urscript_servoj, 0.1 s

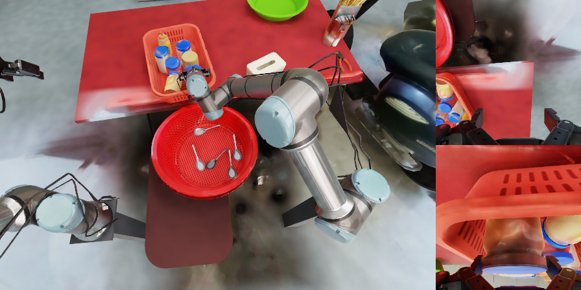R joints 131 -42 83 -180 -119 22, 645 64 119, 82 7 -57, -9 100 0, 88. L joints 71 -126 112 -104 -82 -16, 377 552 417, 47 -1 -88, 1 100 -1, 88. Camera -154 3 928, 44 -2 -90, -8 -100 -1
servoj([2.2839, -0.7244, 1.4411, -3.1432, -2.0688, 0.3912]) # right
rq_move(0) # right
servoj([1.2468, -2.2003, 1.9618, -1.8107, -1.4322, -0.2823]) # left
rq_move(0) # left

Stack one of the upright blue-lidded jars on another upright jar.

servoj([2.2789, -0.7140, 1.4307, -3.1447, -2.0648, 0.3874]) # right
